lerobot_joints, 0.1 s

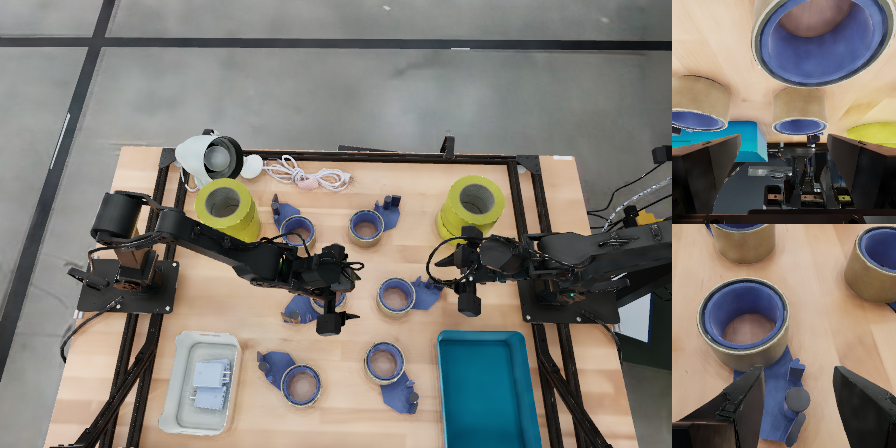R joints 4 50 19 -12 8 6, 12 -195 107, 11 73 -68, 99 -13 2, 37. L joints -5 105 59 3 -2 -3, -41 -13 95, -2 -71 -70, 100 -3 0, 79. Camera -305 20 1040, 42 1 -91, 2 -100 0
{"right_j1.pos": 4.0, "right_j2.pos": 50.0, "right_j3.pos": 18.6, "right_j4.pos": -12.2, "right_j5.pos": 8.0, "right_j6.pos": 6.2, "right_grip.pos": 46, "left_j1.pos": -4.7, "left_j2.pos": 105.2, "left_j3.pos": 58.8, "left_j4.pos": 2.5, "left_j5.pos": -2.5, "left_j6.pos": -3.4, "left_grip.pos": 99}

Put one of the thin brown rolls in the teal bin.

{"right_j1.pos": 3.3, "right_j2.pos": 55.1, "right_j3.pos": 20.5, "right_j4.pos": -13.1, "right_j5.pos": 7.6, "right_j6.pos": 7.4, "right_grip.pos": 45, "left_j1.pos": -2.6, "left_j2.pos": 109.7, "left_j3.pos": 61.4, "left_j4.pos": 6.4, "left_j5.pos": -1.2, "left_j6.pos": -1.8, "left_grip.pos": 100}
